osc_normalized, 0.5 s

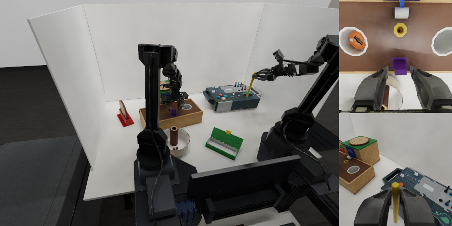R 344 -326 287, 70 59 -40, 65 -76 0, 11. L 336 137 127, 9 1 -100, 14 -99 0, 46. Camera -402 323 664, 79 -17 -59, -21 -98 0

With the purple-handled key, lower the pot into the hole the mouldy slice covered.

[0.000, 0.000, 0.000, 0.000, 0.000, 0.000, 1.00, -0.196, 0.139, 0.229, 0.008, -0.029, -0.110, -0.35]
